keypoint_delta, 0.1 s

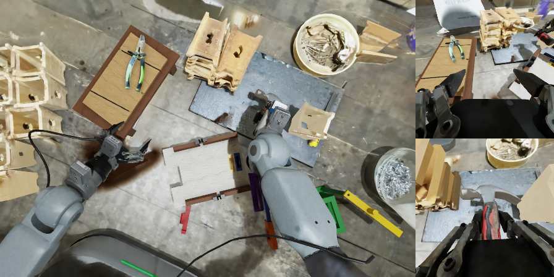R 211 866 175, 20 84 51, 92 1 -39, 33. L -218 772 97, 45 57 69, 84 -1 -54, 101. Camera 1003, 0 100 9, 100 0 0

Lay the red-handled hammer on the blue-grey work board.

R519537513531500489470498516
